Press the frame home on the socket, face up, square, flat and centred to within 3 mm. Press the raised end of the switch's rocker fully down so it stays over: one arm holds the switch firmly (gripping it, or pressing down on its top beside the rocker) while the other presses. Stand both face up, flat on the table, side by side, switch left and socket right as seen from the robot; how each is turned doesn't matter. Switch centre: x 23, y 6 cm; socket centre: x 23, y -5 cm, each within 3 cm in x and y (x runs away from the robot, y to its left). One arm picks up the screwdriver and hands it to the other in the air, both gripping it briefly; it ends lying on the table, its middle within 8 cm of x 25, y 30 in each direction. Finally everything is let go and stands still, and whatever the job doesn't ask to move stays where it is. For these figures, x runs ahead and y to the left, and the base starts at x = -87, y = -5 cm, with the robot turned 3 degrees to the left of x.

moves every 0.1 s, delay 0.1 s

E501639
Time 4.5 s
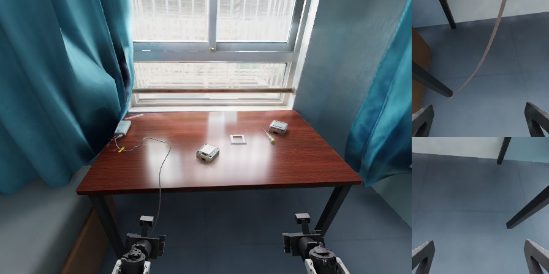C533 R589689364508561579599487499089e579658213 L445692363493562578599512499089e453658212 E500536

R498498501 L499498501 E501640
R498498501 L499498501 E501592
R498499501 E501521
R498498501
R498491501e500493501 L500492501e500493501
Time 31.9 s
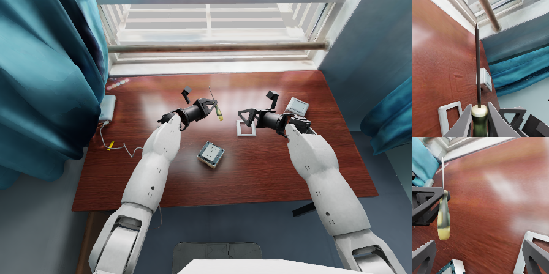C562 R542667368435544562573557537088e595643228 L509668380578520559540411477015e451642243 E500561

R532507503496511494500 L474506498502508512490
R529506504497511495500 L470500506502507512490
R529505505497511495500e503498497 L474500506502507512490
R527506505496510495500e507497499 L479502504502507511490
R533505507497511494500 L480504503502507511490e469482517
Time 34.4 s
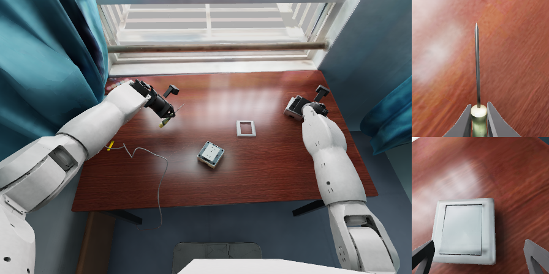C562 R612686389528570566585514449089e589640245 L460690381541590514562484423015e410606275 E500561

R496506502 L475510507502509514490
R497502500 L478512506502508512490
L490513505502506508490
L496513504501504505490
L501511503500502502490
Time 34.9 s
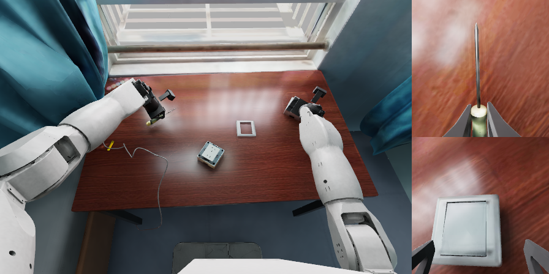C562 R610689389528570566585514449089e588640247 L448697383522597513552499415015e412602279 E500561

L502510502
L502506503
L501505501
L501502501
hold
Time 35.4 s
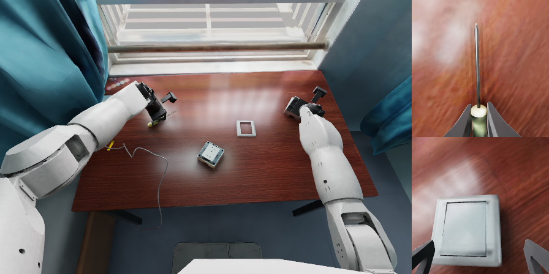C562 R611688390528570566585514449089e588640247 L448701384522597512551499414015e416604281 E500561

L500499501501500500525
L500499500501500500525
L499499500500500500519
hold
hold
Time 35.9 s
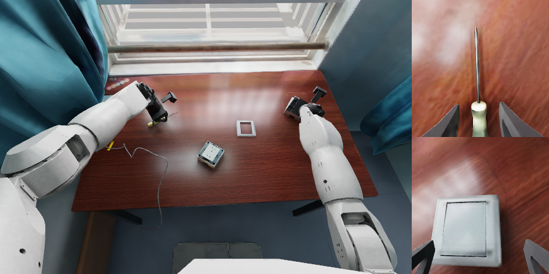C562 R611688390528570566585514449089e588640247 L448701384521597513551500414039e416604281 E500561

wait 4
L500491500
L500483500
L499473500
L495470501
L494472504
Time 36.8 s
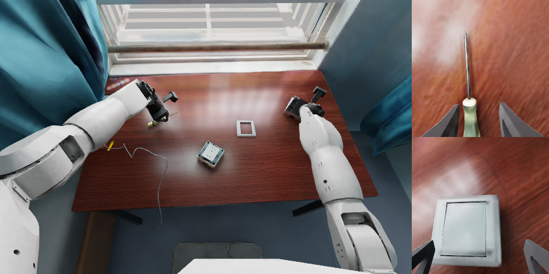C562 R611688390528570566585514449089e588640247 L450697382522597512551499414039e413602280 E500561

L496475505
L498480502
L499484500
L498485501
L498487502
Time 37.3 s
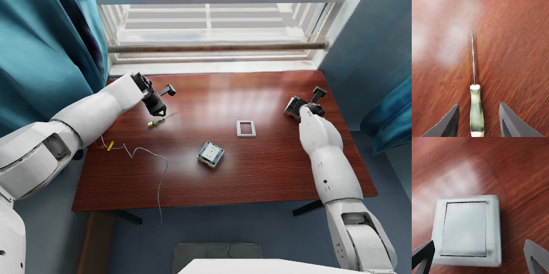C562 R611688390528570566585514449089e588640247 L449688383521597512551500414039e407599279 E500561

L498489503
L498489502
L499489501
L498488502
L498489502
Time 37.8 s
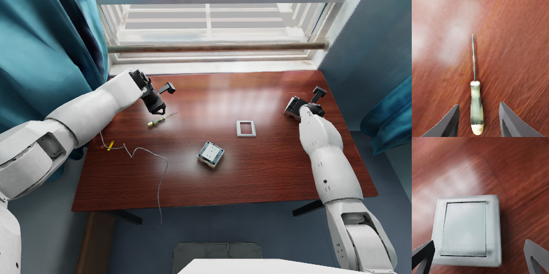C562 R611688390528570566585514449089e588640247 L449685383521597512551500414039e406597279 E500561

L498491503
L498494502
L498496501
L498496501
L499496501
L499496501
L499496501
L499497501
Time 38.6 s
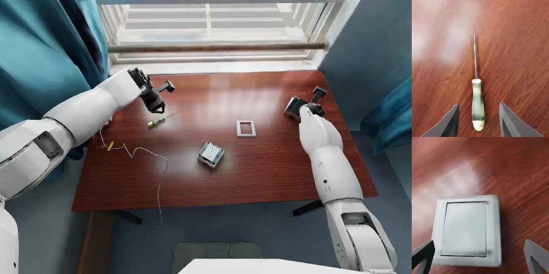C562 R611688390528570566585514449089e588640247 L448683383521597513551500414039e405596279 E500561

L500498501
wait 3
R497500501
R494501501500502500500
R493506502
R492510503
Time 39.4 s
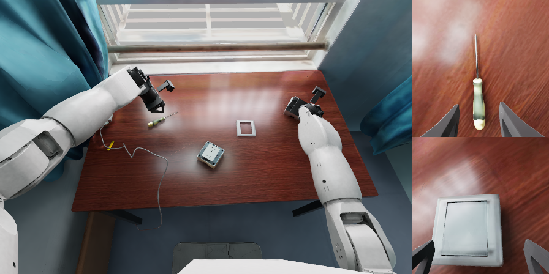C562 R610689390529570565584514448089e587640247 L448683384521597513551500414039e405596279 E500561

R494511504
R496510504
R495505505
R491500507
R490499507
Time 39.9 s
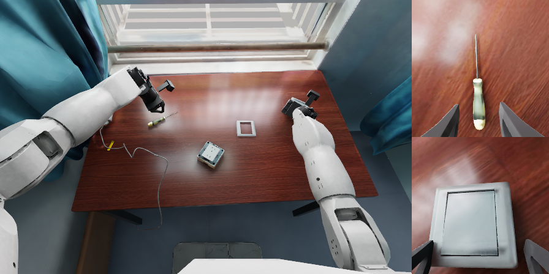C562 R607695391530570565584513447089e585639249 L448683384521597513551500414039e405596279 E500561

R492500506
R496505504
R497509502
R497508501498499497500
R498505501496499493500
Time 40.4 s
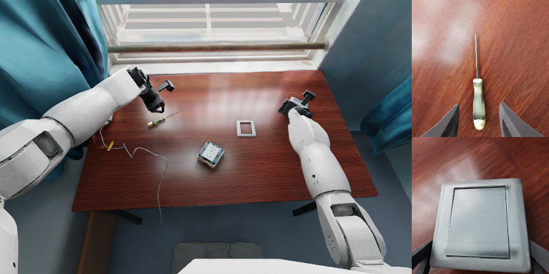C562 R604697393530570565584513448089e583638251 L448683384521597513551500414039e405596279 E500561

R498501502495500492500
R499499503495500492500
R499498503497500495487
R499498502499500499487 Le498494502
R500499501499500500490 Le498494502
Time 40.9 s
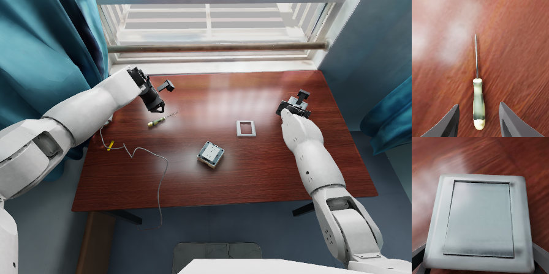C562 R604699393538570561585500447087e582637255 L448683383522597513551500414039e405596279 E500561

R500499500499500500490 L498497502
R500498500499500500490 L498498501
R499491500
R498483500
R488479499501493500490
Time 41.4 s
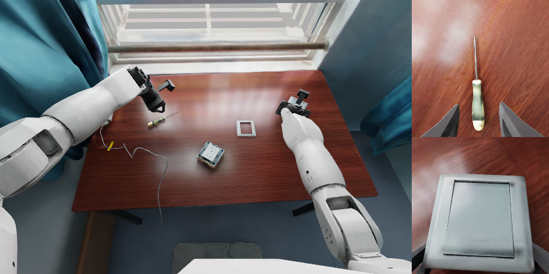C562 R603698393537571559585498448087e583637254 L449682384522597513551500414039e405595280 E500561

R480478498502487500490
R475485494501484500490
R476493490500483499490e515504482
R474496491500482499490 L503498499502503500461
R471495493500481499490 L506498498505506500461
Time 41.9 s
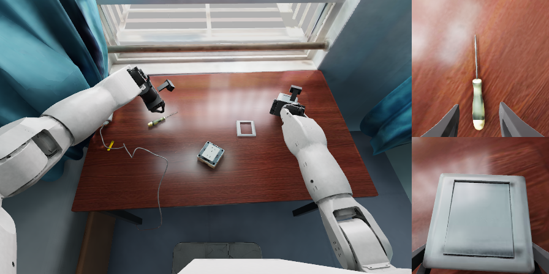C562 R590691391520571567596500471087e588639248 L449682384522597513551500414031e404595279 E500561

R472495493500481499490 L510498495508509500476
R476493495501482499490 L512500492510512500500
R476493496502482499490 L514502487511514499500
R476494496501482498490 L515504485511514500500
R475493496501482498490 L515504485511515500500
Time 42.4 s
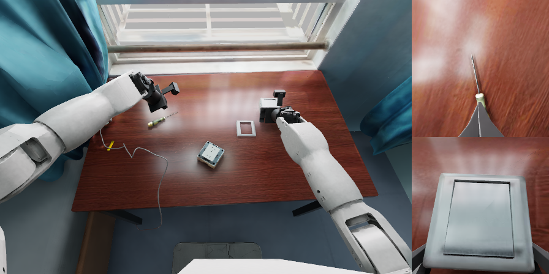C562 R572692387495572569600501506087e597638244 L455680383526593526534517407000e399595275 E500561

R473490499502482499490 L517502487512515500500
R472489500502482500490 L517500489512515499500
R474489501502482500490 L516500488512515499500
R474489501502482500490 L516501488512515500500
R475490501503482499490 L516502487512515500500
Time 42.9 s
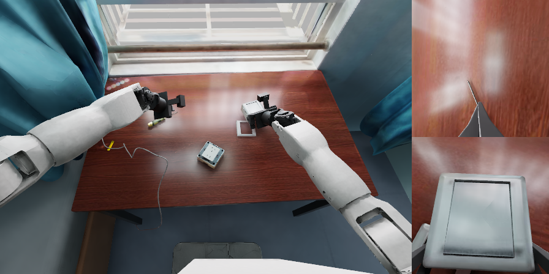C562 R555692382471572563592502540087e606634248 L464679379536585539508539408000e394595269 E500561

R474490501503482499490 L517502487512515500500
R473491500502482500490 L517501487512515499500
R472490501502482500490 L517501488512515499500
R472490502502482500490 L516501488512514500500
R472489502502482500490 L517501488512514500500
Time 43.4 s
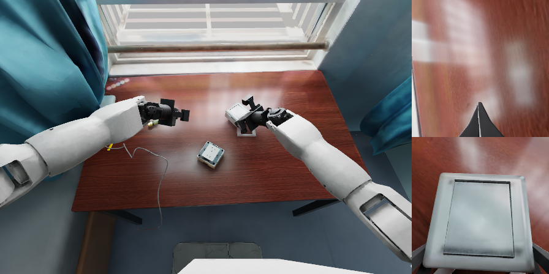C562 R539692379451572550572501569087e609629255 L473679375548574547485560421000e391596266 E500561

R471489502502482500490 L519501488512515499500
R470490502502482500490 L519502489512515500500
R469490502502482501490 L518502489512515500500
R466491502502482501490 L521502489512515499500e504507497
R465493501502481501490 L522502490512515499500e506508498
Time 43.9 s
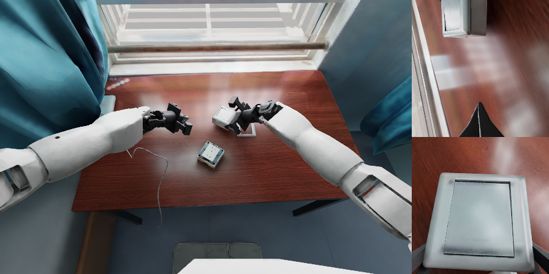C562 R525692376438572531545501589087e606624266 L481678370561562549467576445000e391597265 E500561

R466496500501483501490 L524505490511514500500
R469497501501485501490 L526504491511514500500
R476502502502488501490 L527505495510513499500
R482504503501492501490 L525506498507510499500
R491503503501496501490 L517504500504505500500
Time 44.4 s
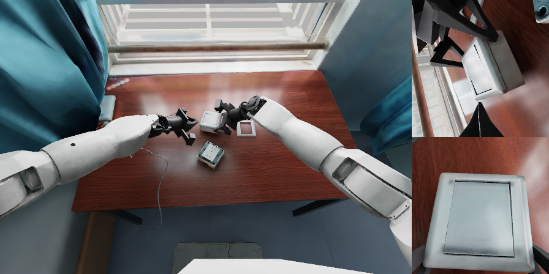C562 R510695373431571513519501598087e597621275 L491680367573552545458585470000e395600266 E500561

R496501502 L514504503
R499502502 L512505505
R499502502 L512506505
R499502502 L513504503
R497499501 L510502501
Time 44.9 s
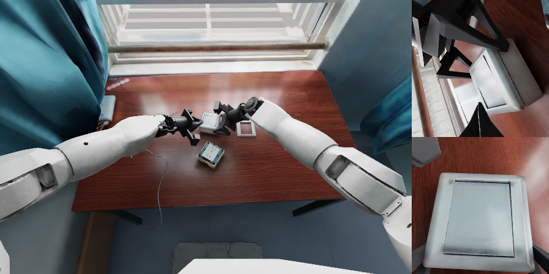C562 R510698374431572512517501598087e593620277 L496683369574551544457586473000e399602269 E500561

R496499501 L508503501
R497500501 L507504502
R497501501 L508504502
R498502501 L510503502
L508502500
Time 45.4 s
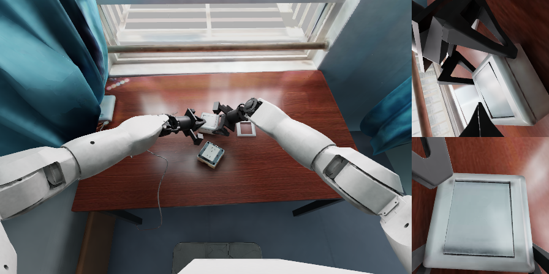C562 R509699374430571512517500599087e592621277 L499685370574551544457586473000e402604270 E500561

L505501499
L503500498
L503501498
L503500499
L503500499
L502500499
hold
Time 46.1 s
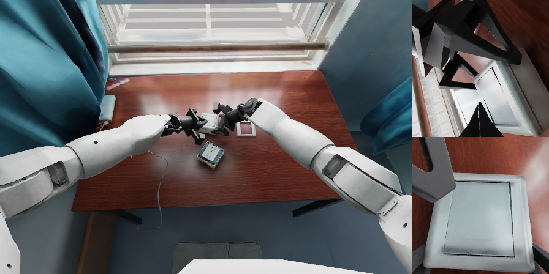C562 R509699374430570512517500599087e591621277 L501685371574551544457586474000e404604271 E500561

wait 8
L505502504
L511506508
L516509510
L519510509
L513510505
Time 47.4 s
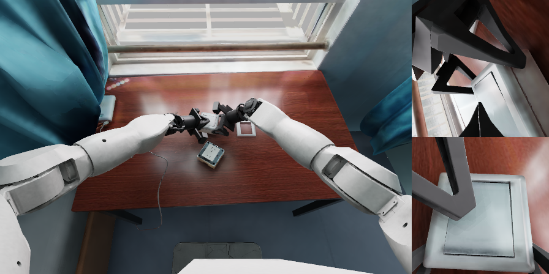C562 R509699374430570512517500599087e591621277 L504688374574551544457586473000e408606273 E500561

L506509502
L501508500
L497509500
L498507499
L499503498
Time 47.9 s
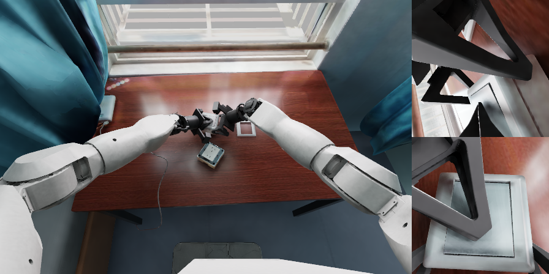C562 R509699374430570512517500599087e591621277 L506692376574550544457587474000e413608275 E500561

L501500498
L500501498
L499494498
L499486497
L491480494
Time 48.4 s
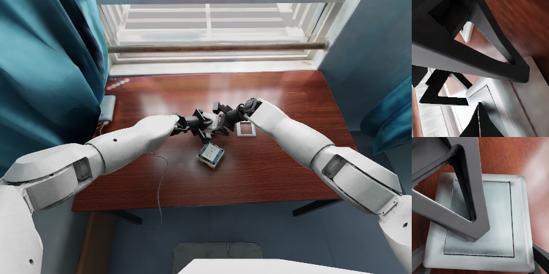C562 R509699374430570512517500599087e591621277 L507692374575550543457586474000e412608274 E500561

L477480493
L472484497
L475488500
L487492502
L496494502
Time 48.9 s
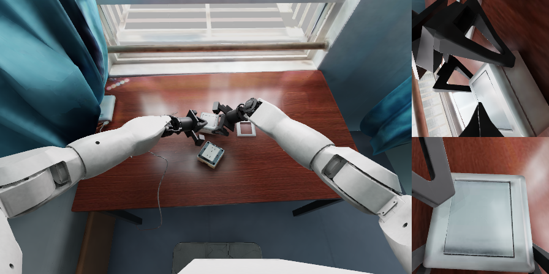C562 R508699374430570512517500599087e591621277 L500687370574551543456586474000e404605271 E500561

L501494502
L501494502
L500495503
L499496503
L499497503
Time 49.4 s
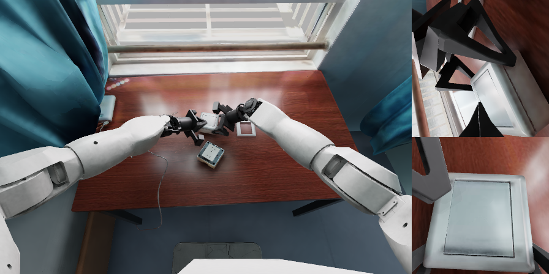C562 R509699374430570512517500599087e591621277 L500686370575551543456586474000e403604270 E500561

L499498501
hold
hold
R500499500500500500514
hold
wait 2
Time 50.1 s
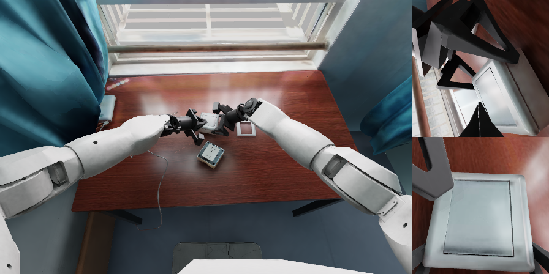C562 R509699374430570512517500599089e592621277 L500686370575551543457586474000e403604270 E500561

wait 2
R504490500 L495492497
R507481499 L489485494
R512472499 L486481492498500501500
R518469499499500499500 L483482493495499503500
R528476504498498496500 L491487492492498504500
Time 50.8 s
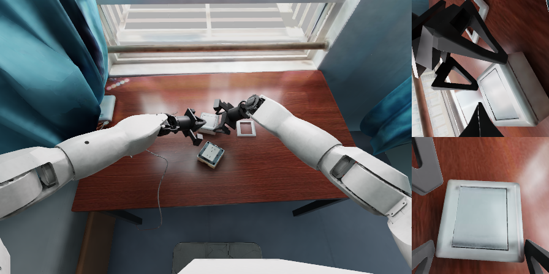C562 R510692373430571511516500599090e597619277 L498681367574553541456585471000e399602269 E500561

R536484507496496492500 L499491491490498504500
R534485513497497491500 L504495491491499504500
R534488514497496491500 L507495491490499504540
R535494513496494490500 L505497492489498505540
R537498513496494489500 L506496492489498505540
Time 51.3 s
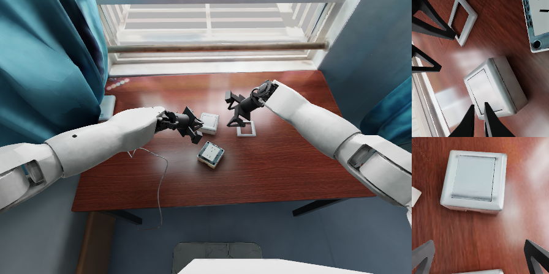C562 R526687376440580500509506599090e604612281 L496679363567566533450573454020e396598269 E500561

R536498514496495490500 L509496492488499505540
R535498513496494490500 L511496491487499505540
R525499510497495492500 L510496493490499504531
R517504505498497494500 L510497492488498505515
R515511498498497495500 L510499488484497507505
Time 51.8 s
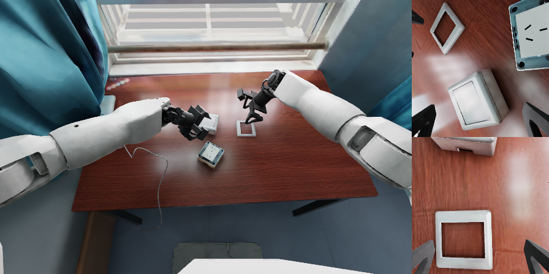C562 R544689380455589489502513599090e602605288 L498679358559579518445555437087e399596274 E500561

R507514493498497497500 L513498488484498507500e517503512
R502514491 L514498489484498507500e520504513
R498512490 L514501488483497507500
R499512489 L512504486482497508500
R499508493 L512503487483498508500
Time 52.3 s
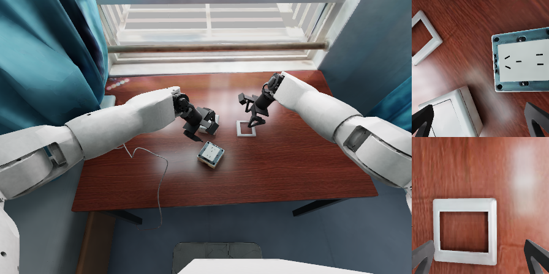C562 R547694378459590486500515599090e600605289 L502679352547588494444525421089e406597280 E500561

R499503497 L513502488483498507500
L511503488484498507500
L510505488485498507500
L507508487488498506500
L506509489491498504500
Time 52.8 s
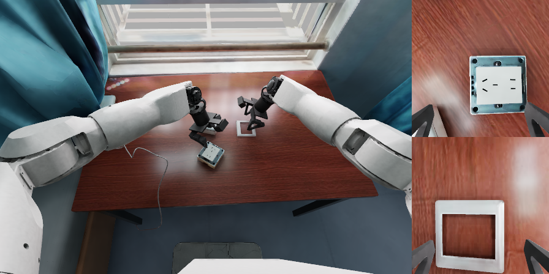C562 R547696376459590486499515599090e600606288 L506682345536588470446493416089e417598286 E500561

L501511490495499502500
L498511493
L497510492
L496510493
L497509494
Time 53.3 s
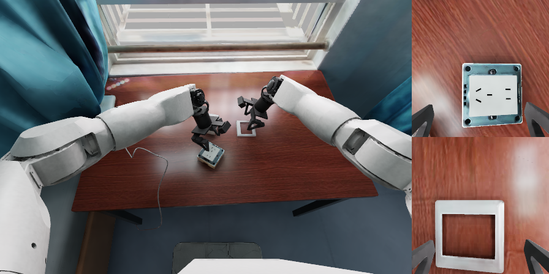C562 R547696376459590486499515599090e600606288 L507684342534587465448487416089e420600286 E500561

L496509494
L495509494
L495509494
L496507496
L497504497
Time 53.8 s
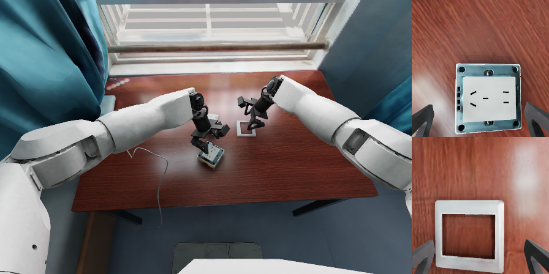C562 R547696376459590486499515599090e600606288 L506687341535587464448486416089e419601285 E500561

L498502498
L498502498
L498503498
L498503498
L498502498
L498501499
hold
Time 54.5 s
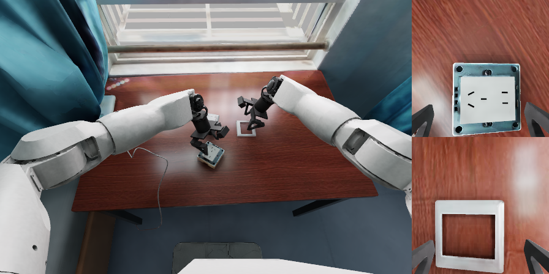C562 R547696376459590486499515599090e600606288 L506688340534587464448486416089e419601285 E500561

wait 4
R500502497
R500505494
R500506493
R501506493
R501506495
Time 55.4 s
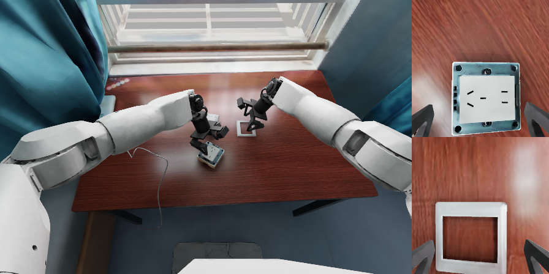C562 R546698375459590486499515599090e600607287 L506688340534587464448486416089e419601285 E500561

R501506496
R501507496
R500505496
R501503497
R500501498
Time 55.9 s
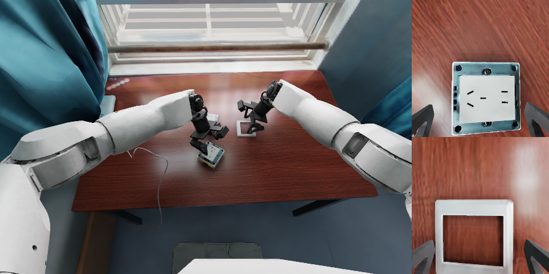C562 R547700374459590486499515599090e601608286 L506688340534587464448486416089e419601285 E500561

hold
hold
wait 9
R500501499 L502502497
R500504498 L504505495500501500500
R499503497501500500500 L502510493
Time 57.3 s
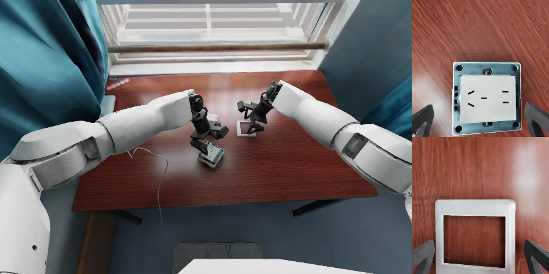C562 R547701373459590486499515599090e601608286 L506689340534587465448487416089e419601285 E500561

R499502496502500500500 L500514493
R500500494502500500500 L500514494
R501500492502500500500 L500512494
R504500493502500500500 L499506492
R504500493502500500500 L497502490
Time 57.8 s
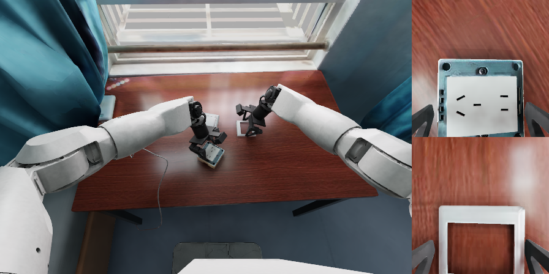C562 R545702371459590489499511599090e603610284 L504695337534587464447486416089e420604283 E500561

R504500493502500499500 L496501491
R503500493502500500500 L494503493
R502500494502501500500 L495507495
R502500494502501500500 L496510496
R502500494502500500500 L499509496503500498500
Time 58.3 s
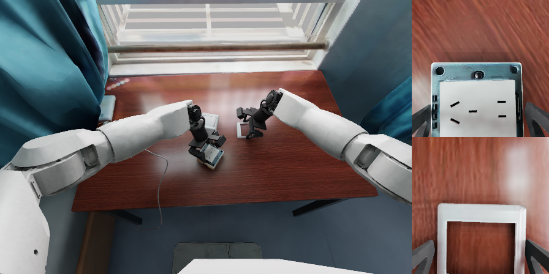C562 R546703369459591494499506600090e608611280 L503697335534587465447487416089e418604281 E500561

R503501494502500500500 L500506496506500496500
R503501496503500500500 L500504496508500495500
R503501496504500500500 L496504496507500495500
R503501497 L496502497504500497488
R503501498 L497500497501500500488
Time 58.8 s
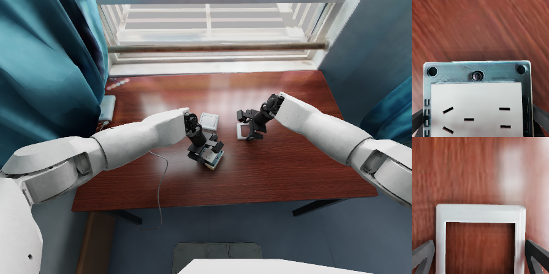C562 R546703368458591499499500600090e612612278 L503701334540588475447500415088e414605278 E500561

R502500499500500499488 L499499499500500500491
R502500499500500499488 L500498499500500500491
R502500499500500499491 L500498499499500500491
R502500498500500500492
R501500498500500500492
